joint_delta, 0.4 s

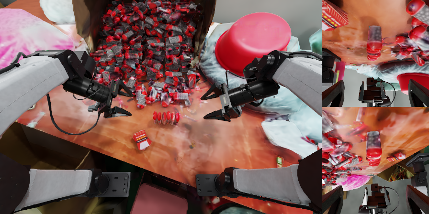R joints -12 92 69 -79 -45 76, 257 -164 156, -1 72 -69, -100 4 5, 79. L joints 3 91 69 -72 45 -87, 267 124 158, -2 -71 -70, 100 1 -4, 80. Camera 54 1 555, 45 1 -89, 0 -100 0

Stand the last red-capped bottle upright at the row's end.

done
